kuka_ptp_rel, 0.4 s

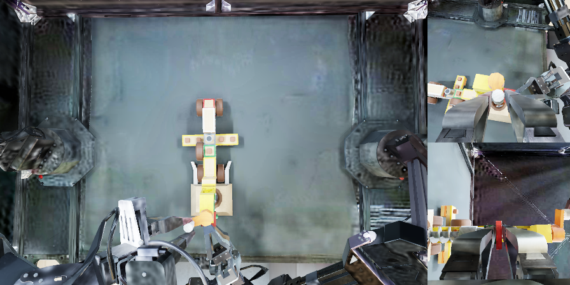R joints 42 45 -17 -87 101 29, -168 21 170, 85 52 3, -3 -1 100, 6. L joints -30 -10 10 34 56 -52, -132 54 292, 11 -71 -70, -99 -16 0, 12. Camera -1 1 700, 4 2 -100, 1 -100 -2

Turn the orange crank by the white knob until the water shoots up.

R: PTP_REL {A1 0.22, A2 -0.13, A3 -0.33, A4 0.55, A5 0.21, A6 -0.40}
R: GRIP(0.0)
L: PTP_REL {A1 3.90, A2 1.46, A3 -1.39, A4 -2.22, A5 -2.29, A6 4.25}
L: GRIP(0.0)
